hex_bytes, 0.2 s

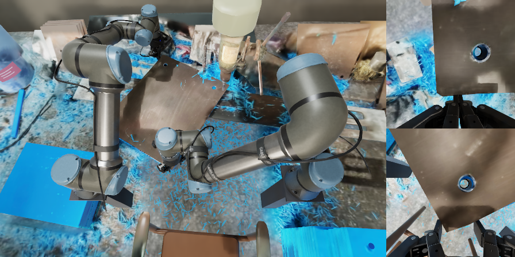R -109 987 302, 0 100 0, 84 0 54, 56. L -229 985 975, -1 100 0, -52 0 -85, 1. Camera 1005, -2 89 45, 100 2 0

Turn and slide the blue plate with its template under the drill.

8017F48057E080A8165F880B7F57FE7F780280CFFF
